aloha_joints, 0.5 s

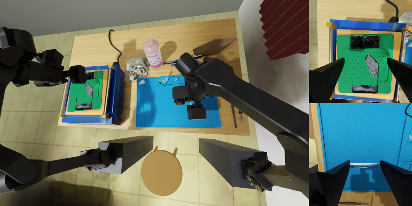R joints 37 108 81 -61 -6 -57, 276 -82 65, -3 11 -99, 100 6 -2, 57. L joints 14 94 91 -73 0 11, 335 394 188, 25 6 -97, 7 -100 -5, 85. Camera 145 -25 601, 21 18 -96, 4 -98 -18
[0.251, 1.640, 1.591, -1.268, 0.005, 0.186, 0.99, 0.647, 1.882, 1.417, -1.059, -0.107, -0.988, 0.66]

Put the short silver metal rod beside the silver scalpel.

[0.251, 1.640, 1.591, -1.268, 0.005, 0.186, 0.99, 0.344, 1.680, 1.115, -1.033, 0.020, -1.292, 0.54]
